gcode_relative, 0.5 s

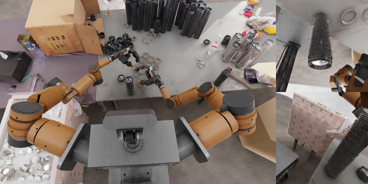R 456 -46 233, -20 94 -27, -95 -12 29, 87, tips -93 -66 156, -129 -156 153, -106 -176 150, -37 -90 43, -19 -109 35. L 570 -12 260, -66 -59 -48, 74 -38 -55, 79, tips -95 69 154, -123 149 152, -99 169 151, -37 91 43, -18 109 35. Camera -181 -25 1251, 45 -1 -89, -5 -100 -2

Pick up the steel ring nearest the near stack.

T1 G91 G1 X0.0 Y0.0 Z0.0 A0.0 B0.0 C0.0 S85.7
T2 G91 G1 X5.4 Y-19.7 Z77.3 A-18.5 B21.6 C-1.2 S77.6
